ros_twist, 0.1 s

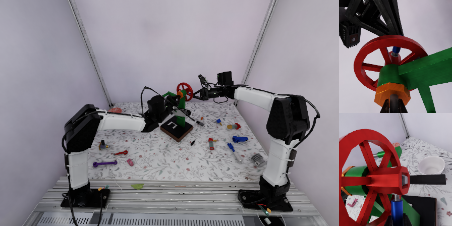R 454 -121 281, 26 91 -31, 83 -38 -41, 11. L 410 -29 297, 84 -54 6, 25 27 -93, 9. Camera -176 4 666, 77 2 -64, 1 -100 -2

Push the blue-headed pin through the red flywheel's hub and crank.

right_twist: {linear: {x: 0.025, y: 0.019, z: 0.020}, angular: {x: 0.00, y: 0.00, z: 0.00}}
right_gripper: {position: 0.000}
left_twist: {linear: {x: 0.000, y: 0.000, z: -0.004}, angular: {x: 0.00, y: 0.00, z: 0.00}}
left_gripper: {position: 0.000}
